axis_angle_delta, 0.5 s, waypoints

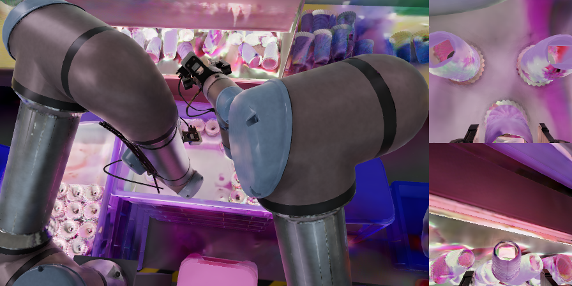R 632 130 65, 77 41 -50, -47 88 0, 70. L 440 219 -222, 1 7 -100, 99 -13 0, 62. Camera 72 3 751, 41 7 -91, 9 -100 -4

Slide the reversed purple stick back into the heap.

right position: 2.0 1.3 -1.4; rotation: -0.02 -0.01 -1.00 0.4; gripper: 6.3
left position: -0.2 1.6 12.8; rotation: -0.99 0.16 0.00 2.5; gripper: 6.2
